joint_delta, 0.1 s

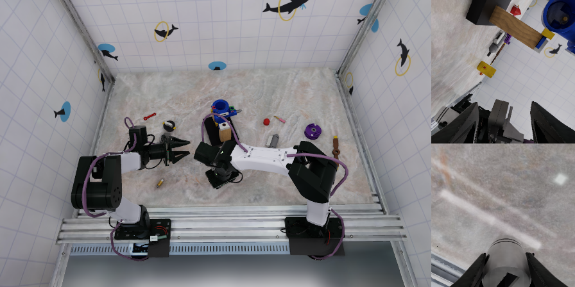R joints 64 107 75 -51 -2 34, 161 26 54, 3 13 -99, 50 -86 -10, 32. L joints -1 88 28 14 69 -77, 280 149 109, 25 -93 -25, 55 -8 83, 42. Camera -174 2 945, 49 4 -87, 0 -100 -4

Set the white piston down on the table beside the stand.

R502523499457514506493 L500500500500500500499
